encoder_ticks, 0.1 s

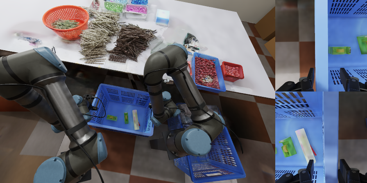R joints -66 -157 -145 34 94 45, 315 -288 -261, 2 6 -100, -35 -94 -6, 53. L joints -70 -151 -136 21 83 40, 402 279 -261, 10 -11 -99, -35 -94 7, 52. Camera 50 13 739, 42 -16 -89, -19 -98 9
1301,262,401,2434,3118,2557,53,1256,324,498,2283,2997,2507,52

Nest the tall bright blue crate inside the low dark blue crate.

1302,301,382,2415,3117,2557,52,1256,361,482,2262,2997,2507,52
